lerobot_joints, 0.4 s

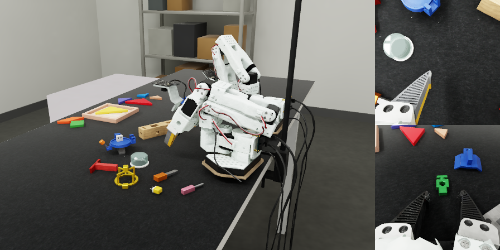R joints 17 47 63 -86 -87, 220 -200 11, 87 -29 -39, -32 -95 -1, 32. L joints -9 -105 92 72 -90, 123 110 38, 51 3 -86, 1 -100 -3, 110. Camera -224 738 340, 42 -84 -35, -89 -45 0
{"right_j1.pos": 17.4, "right_j2.pos": 46.7, "right_j3.pos": 62.5, "right_j4.pos": -85.6, "right_j5.pos": -86.9, "right_grip.pos": 29, "left_j1.pos": -8.6, "left_j2.pos": -104.6, "left_j3.pos": 92.4, "left_j4.pos": 71.9, "left_j5.pos": -89.7, "left_grip.pos": 100}

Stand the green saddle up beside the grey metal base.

{"right_j1.pos": 17.5, "right_j2.pos": 47.0, "right_j3.pos": 61.8, "right_j4.pos": -86.4, "right_j5.pos": -86.0, "right_grip.pos": 29, "left_j1.pos": -8.6, "left_j2.pos": -105.7, "left_j3.pos": 92.9, "left_j4.pos": 73.2, "left_j5.pos": -89.8, "left_grip.pos": 100}
